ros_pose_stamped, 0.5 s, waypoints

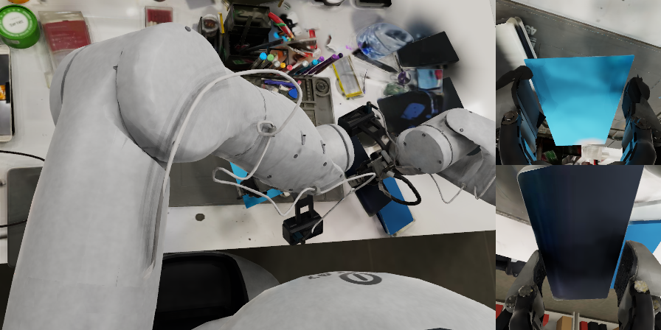R 314 -289 82, 0 -1 -100, 46 -89 1, 69. L 292 -56 81, 1 -1 -100, -32 95 -1, 77. Camera 154 199 856, 22 -28 -93, -6 -96 28
right_pose: {position: {x: 0.3137, y: -0.2888, z: 0.0815}, orientation: {x: 0.972, y: 0.235, z: -0.002, w: 0.003}}
right_gripper: {position: 0.0685}
left_pose: {position: {x: 0.2924, y: -0.0560, z: 0.0814}, orientation: {x: -0.162, y: 0.987, z: -0.004, w: 0.004}}
left_gripper: {position: 0.0772}

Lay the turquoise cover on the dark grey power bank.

right_pose: {position: {x: 0.3596, y: -0.1542, z: 0.0811}, orientation: {x: 0.975, y: 0.221, z: 0.002, w: -0.002}}
right_gripper: {position: 0.0513}
left_pose: {position: {x: 0.2453, y: 0.0729, z: 0.0792}, orientation: {x: -0.087, y: 0.996, z: 0.000, w: 0.001}}
left_gripper: {position: 0.0611}
